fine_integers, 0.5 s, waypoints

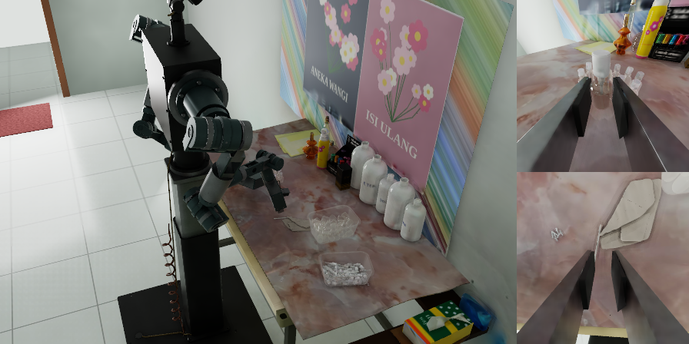R 375 -12 75, 29 9 -95, -9 -99 -12, 17. L 394 254 69, 77 56 -31, 59 -81 0, 20. Base. Camera -257 -1432 1303, 30 77 -56, 93 -36 0
37528,-1233,7499,-29937,1592,-4430,1657,39427,25381,6851,-21779,-7089,-15785,1972,0,0,0

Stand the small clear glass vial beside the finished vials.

36945,-131,4741,-31289,4283,-895,1539,39995,27477,4104,-21233,-7622,-15434,1528,0,-1,0
